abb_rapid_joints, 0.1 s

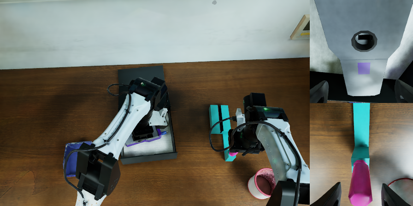R joints -6 101 76 -66 -2 -2, 319 -280 111, 0 4 -100, -8 -100 -4, 42. L joints -30 143 138 -95 -10 43, 398 62 98, -8 24 -97, -96 -27 2, 67. Camera 60 -7 941, 47 0 -88, -3 -100 -1
T_ROB_R: MoveAbsJ [-6.5,101.3,76.2,-65.6,-2.0,-1.7], vmax, fine, tool0;
T_ROB_R: g_MoveTo 41.8;
T_ROB_L: MoveAbsJ [-30.0,143.2,137.8,-95.2,-9.9,43.4], vmax, fine, tool0;
T_ROB_L: g_MoveTo 66.6;

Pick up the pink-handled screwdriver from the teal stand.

T_ROB_R: MoveAbsJ [-6.3,102.2,74.7,-64.1,-2.0,1.1], vmax, fine, tool0;
T_ROB_L: g_MoveTo 65.7;
